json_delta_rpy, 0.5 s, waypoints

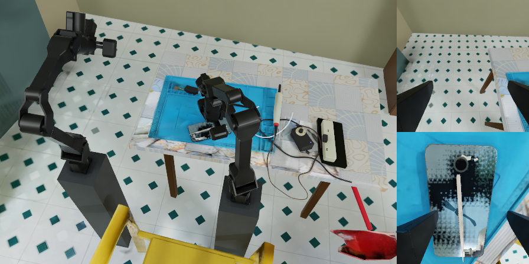R 242 -148 32, -1 -1 -100, -87 -49 2, 86. L 354 298 282, 77 0 -64, -1 -100 -1, 86. Camera -535 -261 1148, 56 12 -82, 20 -98 0

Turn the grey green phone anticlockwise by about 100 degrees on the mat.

{"right": {"position": {"x": 12.6, "y": 9.0, "z": -0.6}, "rotation": {"roll": -0.2, "pitch": 0.3, "yaw": -1.7}}, "left": {"position": {"x": 0.0, "y": 0.0, "z": 0.1}}}
